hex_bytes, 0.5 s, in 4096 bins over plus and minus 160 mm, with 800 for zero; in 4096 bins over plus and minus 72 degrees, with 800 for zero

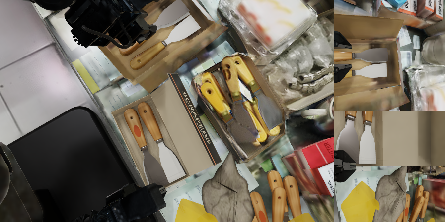R -21 897 -29, 57 77 28, 44 1 -90, 2. L -48 858 344, 35 88 33, 58 8 -81, 28. Camera 951, 0 99 17, 100 0 0

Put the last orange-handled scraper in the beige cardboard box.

800800800800800800FFF7ED7F09037FD7FC7EFBED
